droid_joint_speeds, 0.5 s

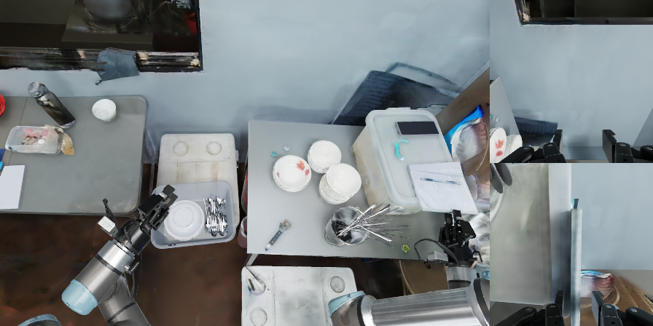R joints 6 -56 133 -257 -20 90, 427 -772 249, 97 -24 0, 0 0 100, 35. L joints 36 -92 142 -230 -73 90, 461 131 404, 80 -60 0, 0 1 100, 48. Camera 173 8 1143, 45 -9 -89, -5 -100 8

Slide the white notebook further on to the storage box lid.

[-0.04, 0.00, 0.00, 0.00, 0.04, 0.00, 1.00, 0.00, 0.00, 0.00, 0.00, 0.00, 0.00, 0.45]
